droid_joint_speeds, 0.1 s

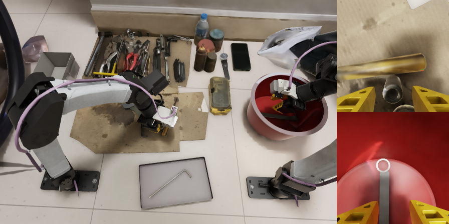R joints -20 97 66 -64 -32 -107, 290 -375 91, 13 52 -85, 99 -10 8, 32. L joints -47 108 71 -43 19 63, 216 53 41, -12 -34 -93, -93 37 -1, 37. Camera -83 -6 722, 46 4 -89, 4 -100 -2

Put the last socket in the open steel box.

[-0.01, -0.06, 0.35, -0.40, 0.00, -0.01, 0.66, 0.00, 0.01, 0.03, -0.02, -0.01, 0.02, 0.61]
